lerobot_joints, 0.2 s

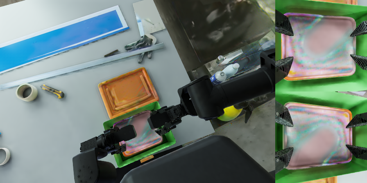R joints -63 -53 107 -130 -40 48 6, 219 -70 137, -1 41 -91, 100 5 1, 49. L joints 5 38 -49 -134 -53 61 -74, 210 93 137, 1 -29 -96, -100 -4 0, 50. Camera 167 31 986, 26 -9 -96, -33 -94 0
{"right_j1.pos": -63.3, "right_j2.pos": -52.6, "right_j3.pos": 107.4, "right_j4.pos": -130.4, "right_j5.pos": -39.6, "right_j6.pos": 47.7, "right_j7.pos": 6.4, "right_grip.pos": 52, "left_j1.pos": 5.1, "left_j2.pos": 38.3, "left_j3.pos": -49.1, "left_j4.pos": -133.9, "left_j5.pos": -52.8, "left_j6.pos": 61.1, "left_j7.pos": -74.0, "left_grip.pos": 53}

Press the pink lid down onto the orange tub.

{"right_j1.pos": -62.8, "right_j2.pos": -52.2, "right_j3.pos": 107.7, "right_j4.pos": -129.7, "right_j5.pos": -39.2, "right_j6.pos": 47.2, "right_j7.pos": 6.3, "right_grip.pos": 53, "left_j1.pos": 5.4, "left_j2.pos": 38.0, "left_j3.pos": -48.8, "left_j4.pos": -133.1, "left_j5.pos": -52.4, "left_j6.pos": 60.5, "left_j7.pos": -73.2, "left_grip.pos": 53}
